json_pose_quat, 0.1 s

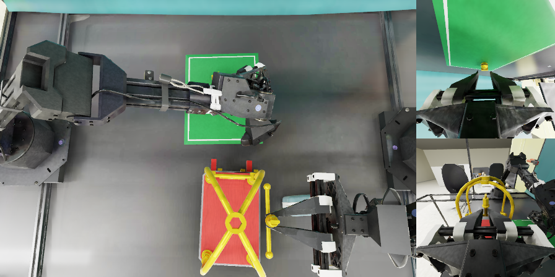R -156 -83 214, 1 100 -2, 100 -1 0, 8. L 159 -2 46, 55 34 -76, -52 85 0, 30. Camera -134 3 680, 23 5 -97, 2 -100 -4
{"right": {"position": [-0.156, -0.083, 0.214], "rotation": [0.493, -0.509, -0.501, -0.496], "gripper": 0.008}, "left": {"position": [0.159, -0.002, 0.046], "rotation": [0.333, -0.255, 0.903, 0.095], "gripper": 0.030}}

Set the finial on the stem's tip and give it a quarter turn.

{"right": {"position": [-0.158, -0.057, 0.217], "rotation": [0.497, -0.506, -0.500, -0.497], "gripper": 0.000}, "left": {"position": [0.159, -0.001, 0.046]}}
